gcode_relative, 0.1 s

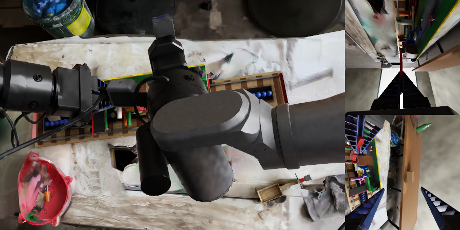R 423 -85 308, 74 34 -58, 60 6 80, 103. L 352 17 223, 9 -66 -75, 99 16 -2, 8. Camera 142 -205 855, 26 17 -95, 3 -99 -17

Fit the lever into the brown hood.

T1 G91 G1 X-7.9 Y-2.4 Z-15.6 A-0.2 B-2.0 C1.9 S103.4
T2 G91 G1 X3.4 Y-0.3 Z-7.8 A0.0 B-0.2 C-0.1 S0.0
